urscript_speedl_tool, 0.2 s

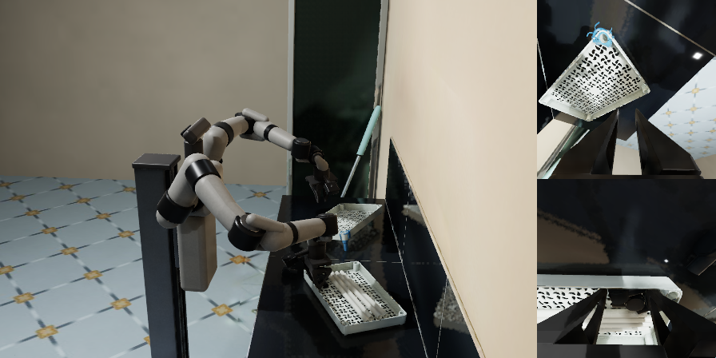R 151 893 1494, 0 100 -1, -29 1 96, 61. L 198 752 1839, 5 99 13, -95 8 -31, 25. Base. Camera 925, 0 34 94, 100 0 0

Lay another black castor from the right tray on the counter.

speedl(in_tool([0.000, 0.000, 0.000, 0.00, 0.00, 0.00]), a=5) # right
rq_move(98) # right
speedl(in_tool([0.000, 0.000, 0.000, 0.00, 0.00, 0.00]), a=5) # left
rq_move(184) # left
set_base([0.000, 0.000, 0.00])
